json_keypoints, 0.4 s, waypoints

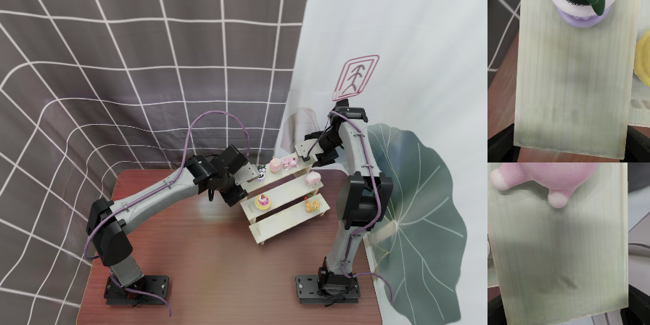R 400 -278 204, 11 33 -94, 91 34 23, 66. L 276 -16 209, 30 -29 -91, -86 -49 -12, 67. Camera -122 -48 994, 53 1 -85, 0 -100 -1
{"right": {"points": [386.6, -317.7, 316.1, 360.7, -292.3, 193.9, 439.6, -263.0, 213.8]}, "left": {"points": [240.3, 18.9, 318.2, 238.5, -37.5, 203.8, 313.2, 5.3, 214.4]}}

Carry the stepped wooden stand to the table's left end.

{"right": {"points": [346.4, -171.0, 333.9, 343.1, -136.9, 216.6, 387.5, -129.2, 226.6]}, "left": {"points": [260.7, 185.8, 336.3, 267.5, 138.0, 224.1, 310.2, 152.6, 229.6]}}
